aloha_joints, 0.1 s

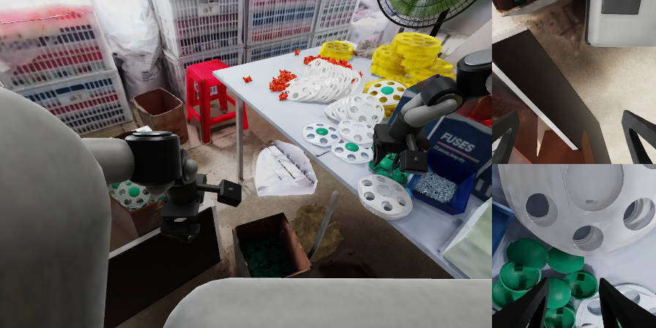R joints -58 57 -54 -82 -39 -63 -61, 481 -282 40, 0 0 -100, 19 98 0, 43. L joints -53 73 -76 -141 -6 58 -58, 337 180 10, -3 0 -100, -100 -1 3, 89. Torso joints 440. Base. Camera 62 62 468, 70 0 -72, 0 -100 0
[-0.934, 1.269, -1.318, -2.464, -0.109, 1.021, -1.007, 0.99, -1.007, 0.996, -0.939, -1.439, -0.681, -1.105, -1.067, 0.48, 0.440, 0.000, 0.000, 0.000]

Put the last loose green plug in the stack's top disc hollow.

[-0.934, 1.269, -1.318, -2.464, -0.109, 1.021, -1.007, 0.99, -1.002, 0.996, -0.932, -1.439, -0.695, -1.105, -1.058, 0.48, 0.440, 0.000, 0.000, 0.000]
